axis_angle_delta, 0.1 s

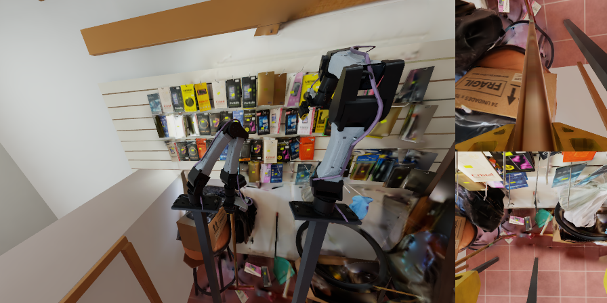R 277 -286 571, 49 2 -87, 2 -100 -1, 82. L 150 127 72, 10 1 -99, -99 13 -10, 22. Camera -416 12 672, 91 18 -36, 16 -98 -7

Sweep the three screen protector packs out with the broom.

right position: 0.0 0.0 0.0; rotation: -0.04 0.25 -0.97 0.1; gripper: 8.3
left position: 2.7 -0.7 0.6; rotation: -0.18 -0.83 -0.53 9.4; gripper: 0.0
